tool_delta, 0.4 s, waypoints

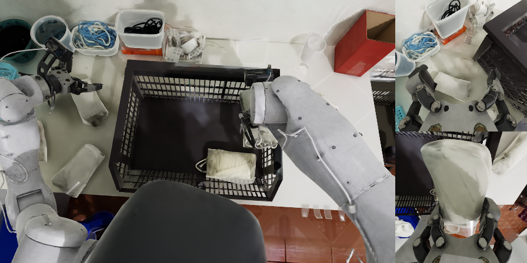R 179 662 231, 11 97 20, 99 -12 1, 86. L -353 712 413, 51 58 63, 78 0 -63, 120. Camera 923, 0 96 29, 100 0 0

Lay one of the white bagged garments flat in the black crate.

R514455544496499503459
